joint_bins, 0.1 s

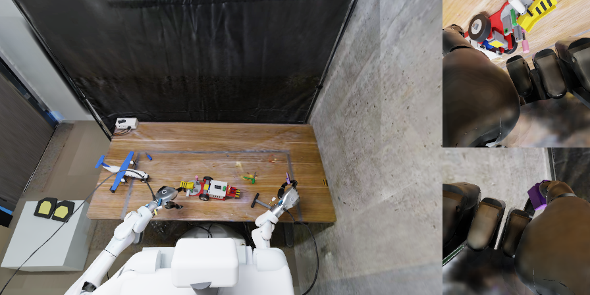R joints -84 -6 3 -118 -43 -33 -48, 460 -447 159, 86 -25 -45, 0 87 -49, 12, tips -24 -151 235, -24 -170 236, -7 -144 142, 13 -146 138, 32 -150 128. L joints 103 54 -15 -136 32 -6 -13, 368 158 144, 11 -43 -90, 97 -13 18, 74, tips -42 128 234, -43 215 235, -12 152 144, 5 158 133, 24 162 123. Camera -106 -29 1373, 55 -2 -83, -2 -100 2

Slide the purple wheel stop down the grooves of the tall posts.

129 124 127 128 127 134 127 0 128 128 128 128 128 128 128 128 128 128 128 128 128 128 128 133 126 131 128 137 123 137 204 128 128 128 128 128 128 128 128 128 128 128 128 128 128 128
